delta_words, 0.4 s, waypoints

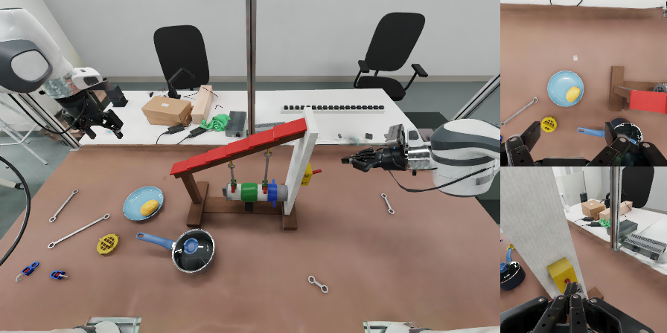R 343 533 458, -74 53 41, 57 18 80, 0. L -484 449 490, 2 100 3, 100 -2 1, 86. Camera 930, 0 78 63, 100 0 0

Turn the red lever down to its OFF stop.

R left 33 down 10 near 16 tipaway 11 cw 6 tipright 3 open 1
